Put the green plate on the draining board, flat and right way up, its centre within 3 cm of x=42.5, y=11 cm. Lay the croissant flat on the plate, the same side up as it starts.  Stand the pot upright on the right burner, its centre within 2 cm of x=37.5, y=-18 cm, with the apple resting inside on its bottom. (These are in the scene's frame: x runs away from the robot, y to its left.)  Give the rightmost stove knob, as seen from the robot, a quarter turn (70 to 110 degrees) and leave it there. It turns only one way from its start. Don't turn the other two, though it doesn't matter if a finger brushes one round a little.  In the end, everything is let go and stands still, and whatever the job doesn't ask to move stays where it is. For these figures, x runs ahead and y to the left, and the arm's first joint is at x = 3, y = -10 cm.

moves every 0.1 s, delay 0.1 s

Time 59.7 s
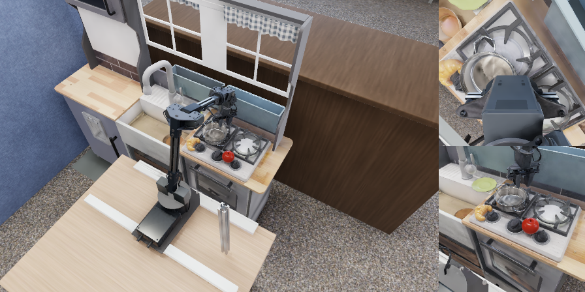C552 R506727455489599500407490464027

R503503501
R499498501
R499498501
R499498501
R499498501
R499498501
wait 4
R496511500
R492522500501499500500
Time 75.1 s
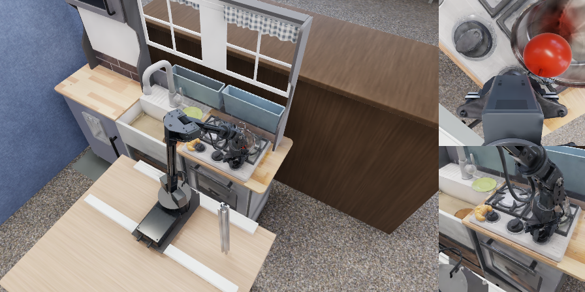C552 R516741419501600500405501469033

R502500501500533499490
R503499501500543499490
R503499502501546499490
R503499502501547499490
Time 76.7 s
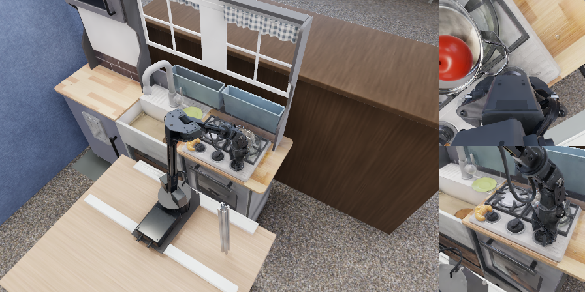C552 R516741418500600499466501594050

R502498501
R502499501
hold
hold
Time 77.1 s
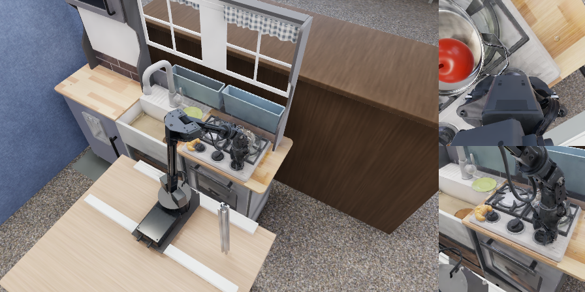C552 R516741418501600500466500594050

hold
R496484502500499500500
R491468503500497500500
R472475515503487497500
R453489527506477494500
R440499529505472495500
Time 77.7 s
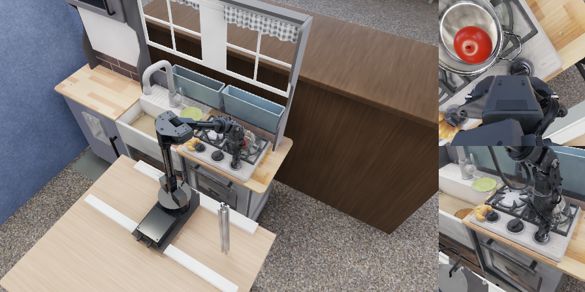C552 R510734422501600501458499591050

R440501528504471495500
R442500528504471495494
R442500528504471495494
R448500526504474496495
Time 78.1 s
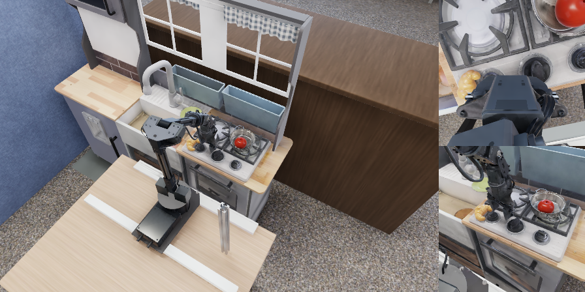C552 R487734435506599509427499569046

R455500524504477496500
R470500515502485497500
R482499510502491499500
R493500504501496499500
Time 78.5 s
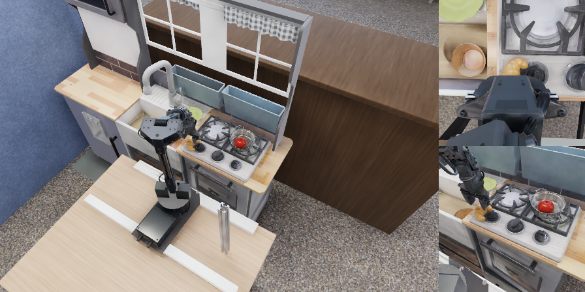C552 R472733443508599515412500548043

R497500502
hold
hold
hold
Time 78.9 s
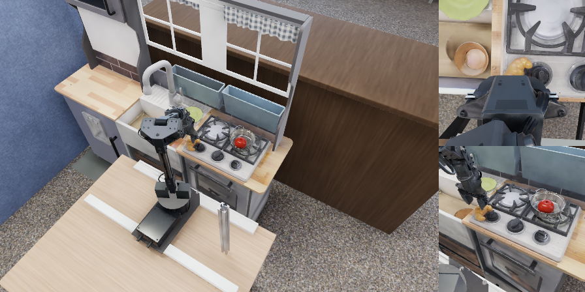C552 R471734443508599515412500547043

hold
hold
hold
hold
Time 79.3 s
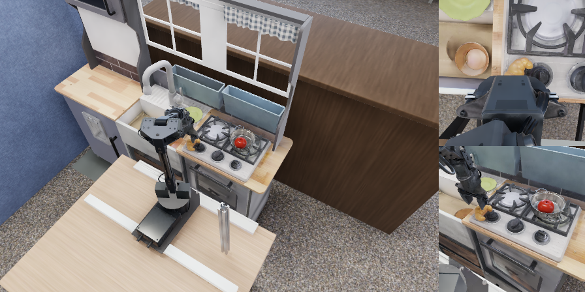C552 R471733443508598515411500546043

R502510500499500500500
R504520499
R504524497
R503522497
R503515495496501500460
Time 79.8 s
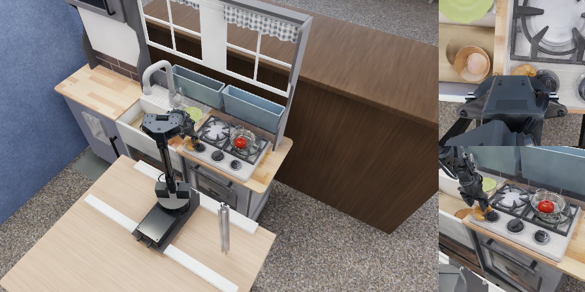C552 R471739446508598518411499545043

R503507494496501500460
R502502495498501500468
R502502495498501500468
R503503495498501500468
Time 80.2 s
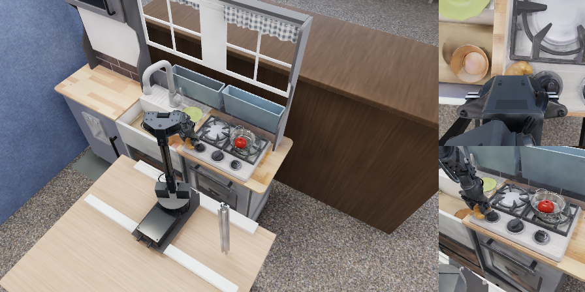C552 R471741446508598517411500545033

R500489496499500500490
R498476496
R497473496
R497473500503500501490
R498483502503500501490
